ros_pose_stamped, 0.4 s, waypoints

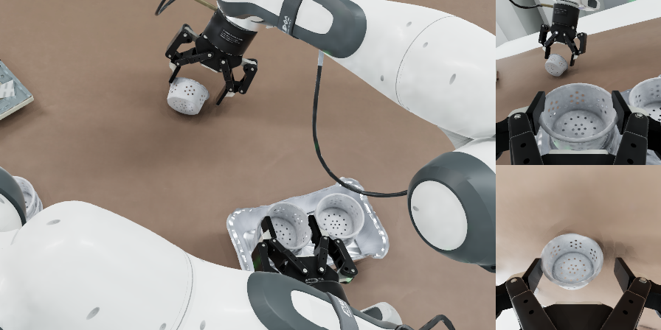R 596 60 38, -31 42 -85, -17 -91 -39, 87. L 328 -98 113, 94 29 -17, 22 -92 -31, 68. Camera 2 -2 867, 48 -4 -88, 4 -100 7
right_pose: {position: {x: 0.5956, y: 0.0601, z: 0.0383}, orientation: {x: -0.961, y: 0.052, z: 0.171, w: 0.210}}
right_gripper: {position: 0.0874}
left_pose: {position: {x: 0.3278, y: -0.0975, z: 0.1133}, orientation: {x: -0.766, y: 0.011, z: -0.613, w: 0.195}}
left_gripper: {position: 0.0682}

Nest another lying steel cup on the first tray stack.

right_pose: {position: {x: 0.6049, y: 0.0697, z: 0.0298}, orientation: {x: -0.960, y: 0.052, z: 0.170, w: 0.216}}
right_gripper: {position: 0.0873}
left_pose: {position: {x: 0.3277, y: -0.0955, z: 0.1013}, orientation: {x: -0.753, y: -0.099, z: -0.645, w: 0.087}}
left_gripper: {position: 0.0275}
